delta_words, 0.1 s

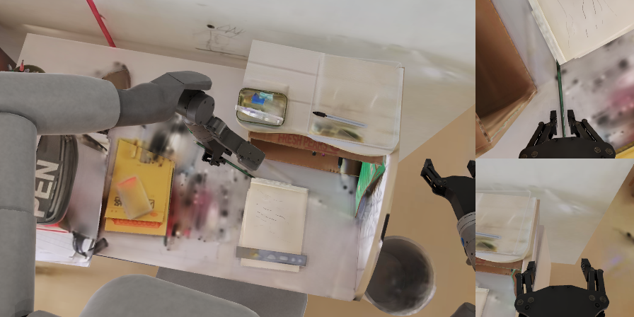R 391 863 215, 4 58 82, 100 -1 -4, 72. L -30 1073 290, 24 96 -15, -55 1 -84, 17. Camera 1105, 0 97 26, 100 0 0

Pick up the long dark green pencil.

L right 2 near 2 tipnear 1 close 1
